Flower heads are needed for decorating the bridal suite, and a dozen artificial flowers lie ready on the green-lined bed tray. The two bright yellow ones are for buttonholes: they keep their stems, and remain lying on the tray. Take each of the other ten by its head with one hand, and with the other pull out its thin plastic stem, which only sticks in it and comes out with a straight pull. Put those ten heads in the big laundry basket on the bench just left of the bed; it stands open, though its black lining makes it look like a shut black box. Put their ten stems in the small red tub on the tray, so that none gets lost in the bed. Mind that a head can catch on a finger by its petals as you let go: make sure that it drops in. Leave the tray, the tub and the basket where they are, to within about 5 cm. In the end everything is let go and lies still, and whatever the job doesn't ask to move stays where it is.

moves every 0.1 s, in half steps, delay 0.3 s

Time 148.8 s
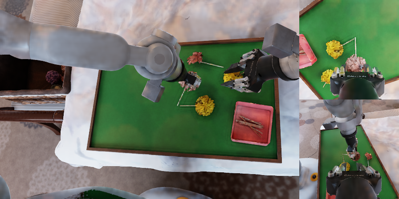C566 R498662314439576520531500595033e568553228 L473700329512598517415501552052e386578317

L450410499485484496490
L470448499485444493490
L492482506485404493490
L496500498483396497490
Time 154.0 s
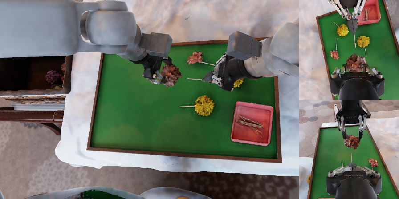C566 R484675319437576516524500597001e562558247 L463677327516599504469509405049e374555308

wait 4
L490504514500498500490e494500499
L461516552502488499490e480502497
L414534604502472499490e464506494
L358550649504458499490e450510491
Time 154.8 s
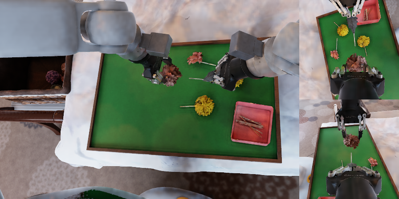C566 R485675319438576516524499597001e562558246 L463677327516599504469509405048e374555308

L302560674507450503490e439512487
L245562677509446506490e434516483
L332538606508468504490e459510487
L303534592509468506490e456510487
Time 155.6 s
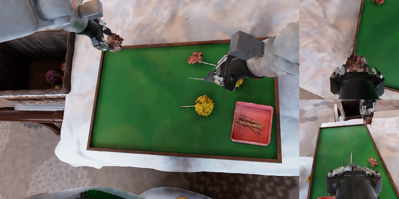C566 R485675319438576516524499597001e562558246 L401693374509598519514518403048e358558304

L299514520506476513490e464514484
L339506504506482508490e472512488
L350502503507486507490e475510488
L353504493504484509490e475510488
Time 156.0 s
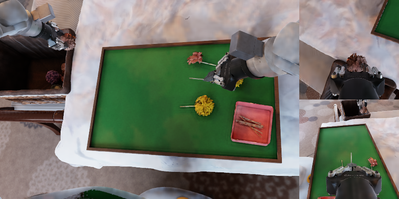C566 R485675319438576516524499597001e562558246 L353698384496597526532526409048e348561300

L442500497501494504490e489506495
L490498502
hold
hold
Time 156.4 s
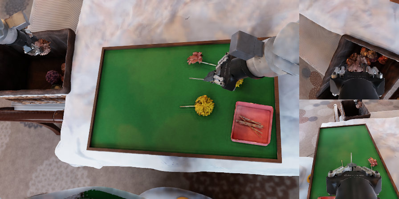C566 R485675319438576516524499597001e562558246 L328699384489595528539530413047e344563298

hold
R514510488499500498500 L498524501
R527520479498502497500 L494546502
R532524473 L492560499
R532524473498502497500 L490558500
R533524474499502496500 L491556501
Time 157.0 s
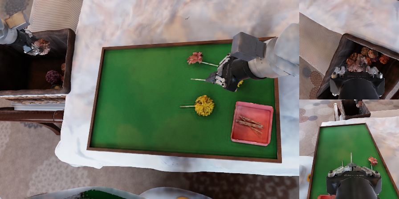C566 R487676318438577516524499597001e563558245 L327701384488595528539531413047e344565299

R533522474499502496500 L491556501501498502490
R532522473498504497500 L491556501
R532522475498504497500 L494556502
R530524474498502497500 L493556505
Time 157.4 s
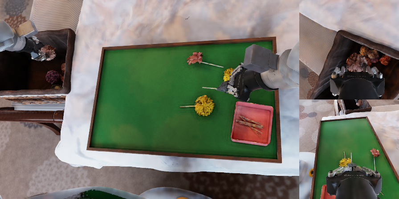C566 R494681313441579516525499597001e565559241 L325713384488595528539531413047e345574302

R532524475499502496500 L493556505498502501490
R532524475499504496500 L493556505
R530524474 L495554506
R530526474498502497500 L492556503501500502490
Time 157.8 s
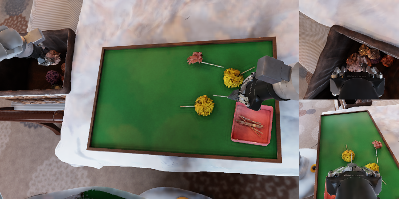C566 R501686308443581516527500596001e568560238 L323724384488595528540531413047e346583305

R530530476497502495500 L492556503
R527532479498504497500 L495556503
R525538480498504497500 L493554505500500503490
R522542479 L495550503
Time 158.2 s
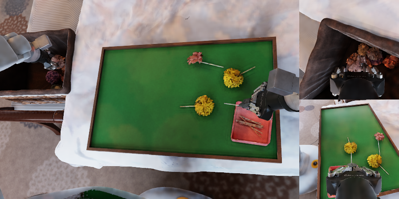C566 R507691303446583516529500596001e570561234 L322736384487595528539531413047e349594308

R521542481498502497500 L496546505
R519544482 L498526504500500500536
R514544485 L501508504500500500536
R512544489 L503496505500500500530
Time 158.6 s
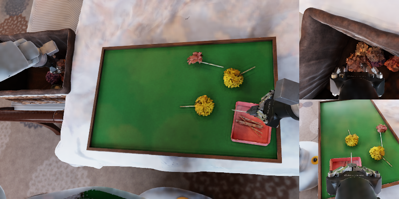C566 R512698299448584516530500595001e571564234 L320746385486595527539531413047e352604308

R510540490 L504498502500502500512
R504524495499500498520 L504498502
R499508498499500498520 L503498500
R496482501501500502516 L503480500
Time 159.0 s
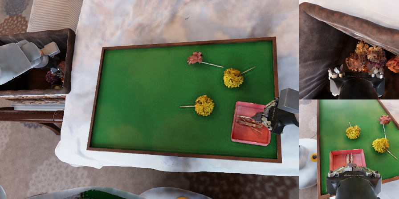C566 R515706297449584516531500595001e571568236 L319748385485595527539531413080e353608308

R496464501502500503505 L503462500499500498500
R484444512503500505514 L499442498498500497500
R469432522502500506513 L497436492e491432501
R448426537503500508509 L498432490496498498500e492428499
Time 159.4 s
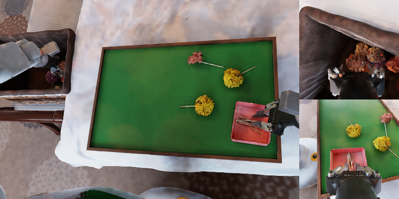C566 R516706296449584516531500595020e571568236 L320746385486595527539530413082e352605309

R435428546505500507500 L500432486
R426428545505500507500 L498430490498500497500
R428428543502498506500 L497432485
R428428543502498506500 L498432487496500498500
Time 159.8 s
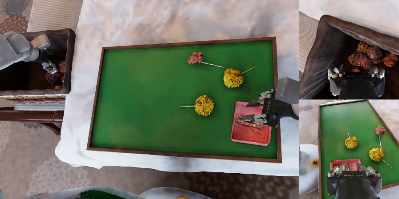C566 R509693301445582518532500595032e571563233 L320733384487596525540528413082e350592308

R429428545505498507500 L501432484
R428430543505498507500 L499432488498500497512
R428430543502498506500 L497432485495500496512
R456458524 L497460492497500500509
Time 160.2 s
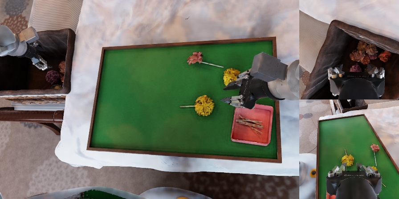C566 R495679310442579520532500595033e567558236 L320719382489597523540526412082e346580305

R485486510 L500486500
L500502493
hold
hold
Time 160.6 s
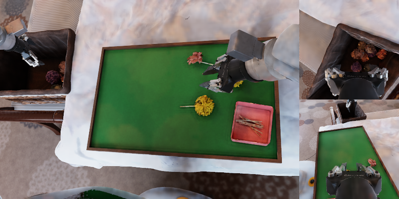C566 R484668317439576520531500595033e564554239 L320709380491597521540523411094e345571302

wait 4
L520500508500502497500e504500502
L581496524498510494500e518498512
L668492543496520491500e542496524
L751484551492530486500e564492536
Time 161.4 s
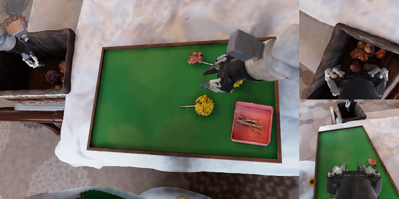C566 R484669317439577520531500595033e564554240 L320709380490597521540523411094e345571302

L813478534490538483500e579494540
L703486514495526489500e552496525
L724484491494528487500e558498523
L788474461488536486500e578502528
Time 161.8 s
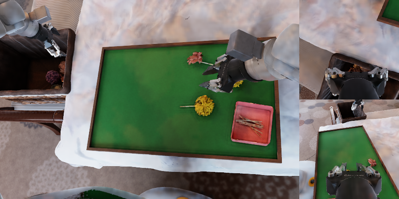C566 R484669317439577520531500595033e564554240 L356706387499598518527517405094e353570306

L743474470492532486500e565500523
L728470445491532487500e564502518
L751466404485536489500e577508519
L716466424491530487500e564504514
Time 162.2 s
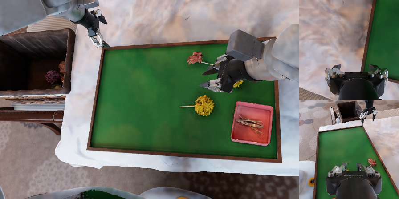C566 R484669317439577520531500595033e564554240 L406701384511599511507510401094e367569312

L672468418493526490500e553506509
L668468399490528492500e557510508
L694458380489532488500e567508509
L612474426493518493500e540506504
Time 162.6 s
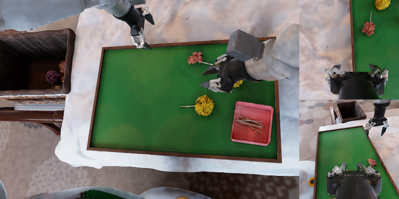C566 R484669317439577520531500595033e564554240 L447695370519598501487504401094e380570315

L540492470496508498500e514506502
L508500494
hold
hold
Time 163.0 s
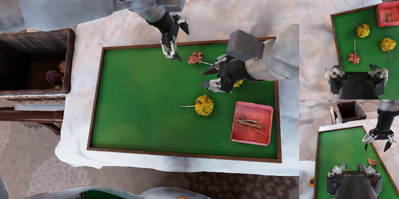C566 R484669317439577520531500595033e564554240 L473689353523597493472499404094e389571316

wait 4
L506522498500500500492
L512544499500498500492
L515558494500500500494
L515558494
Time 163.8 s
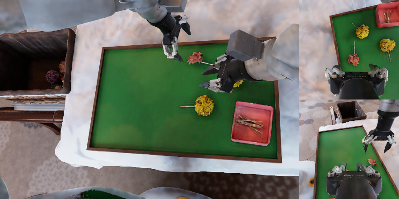C566 R484669317439577520531500595033e564554240 L475690353523597492471499404093e390572316

L515558497
L513558498
L510550498
L509540499
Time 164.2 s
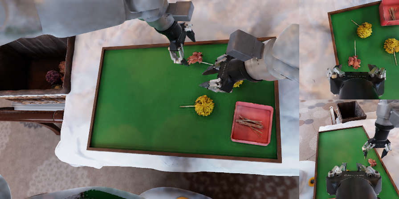C566 R484669317439577520531500595033e564554240 L477700352524597492472499404087e393579318

L504522499500500500460
L502508499500500500460
L501500502500500500460
L501500502500500500460
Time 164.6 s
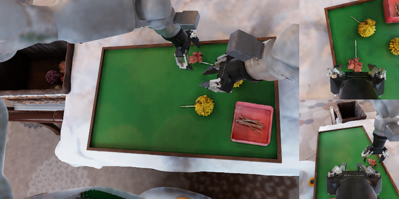C566 R484669317439577520531500595033e564554240 L479709352523597492472499404081e396585318

L500500500500500500460
L500500497500502500460
L496478501500502500460
L490456502
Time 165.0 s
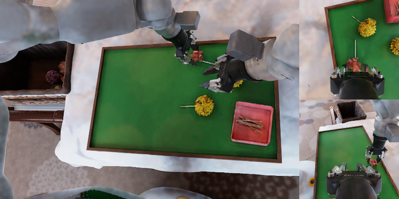C566 R484669317439577520531500595033e564554240 L480709352524597492472499404047e397585319

L480426499503500498490e454452493
L472410488505500497490e439436489
L467412457507504495490
L464424432508506494490
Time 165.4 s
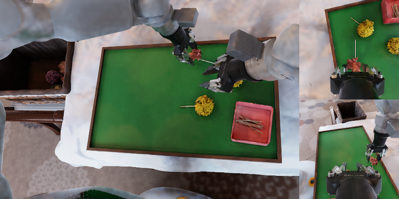C566 R484669317439577520531500595033e564554240 L478704352523597492471499404047e394581318

L461436410505506494490
L463438409505506494490e431426461
L463440413505506494490e444422456
L458444420507506495490
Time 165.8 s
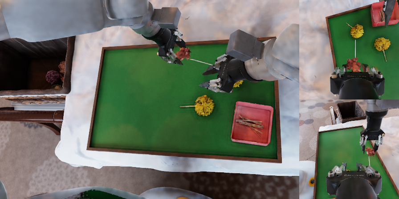C566 R484669317439577520531500595033e564554240 L471688344526596497470505405047e379568314

L473468451
L491490477e492484489
Le505490497
hold
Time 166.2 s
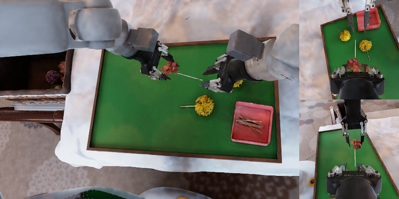C566 R484669317439577520531500595033e564554240 L464677329530595500467511406047e368556307

hold
hold
R489516505
R476534512500502500500
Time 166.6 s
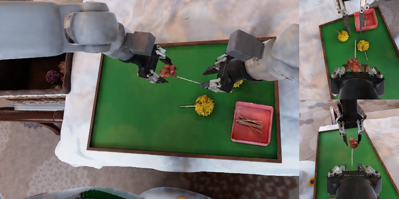C566 R484669317439577520531500595033e564555240 L463676327530595500467511406047e367555306

R469542512
R470542509500502500500
R474538511500502500490
R474536508500500500490
R485522506501500502471
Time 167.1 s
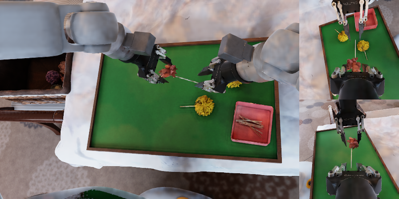C566 R481674319439577521532500595033e562557245 L463676327530595500467511406047e367555306

R493508500500500500476
R500502503500500500486
hold
R515504497
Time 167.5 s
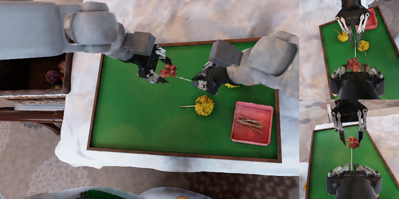C566 R476680321439576521533500594008e560560251 L463676327530595500467511406047e367554306

R526508492
R532510490
R529508492
R524504495
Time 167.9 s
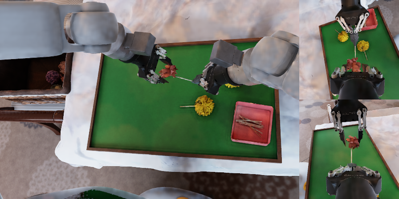C566 R477681321439576521533500595001e561560251 L463676327530595500467511406047e367554306

R519502496
R517502496
R517502496
R517504496
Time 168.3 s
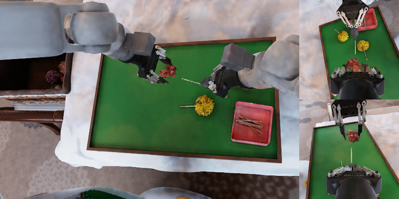C566 R482682319439576521533500594001e563561249 L463676327530595500467511406047e367554306

R515502497
R509500499
R504500502
hold
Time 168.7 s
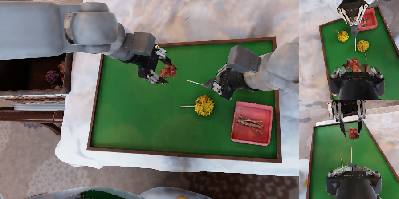C566 R485683318439576521533500594001e564562247 L463676327530595500467511406047e367554306

hold
hold
hold
L485504520501494502490e494502499
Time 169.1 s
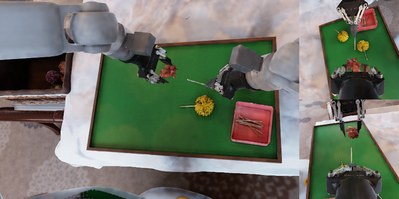C566 R485683318439576522533500594001e564562246 L463676327530595500467511406047e366555305

L445516571503478500490e475504493
L376534634504456502490e448510485
L298552679506438505490e427518476
L226564691509424509490e414524468
L313542613505452507490e446516479
L278546591504450509490e444518476
